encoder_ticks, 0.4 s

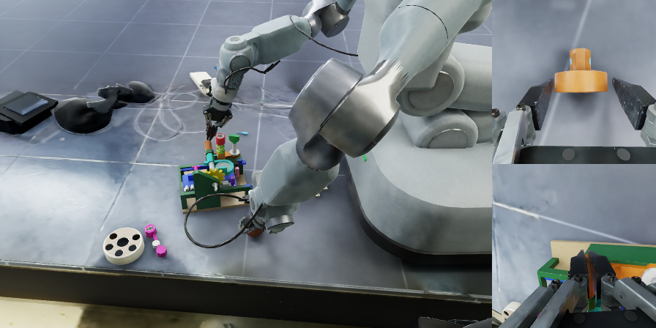R joints -47 65 -9 89 121 26 66, 471 -138 115, 32 5 -95, -93 -16 -32, 6. L joints -1 -47 105 -81 -51 -1 6, 329 157 22, 10 -47 -88, -98 -22 0, 64. Camera 368 863 873, -1 -76 -65, -100 2 0
1515,2790,1940,3065,3421,2343,2803,6,2040,1508,3238,1124,1463,2038,2119,64

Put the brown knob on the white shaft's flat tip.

1515,2790,1940,3065,3421,2343,2803,6,2048,1513,3221,1123,1473,2047,2117,3
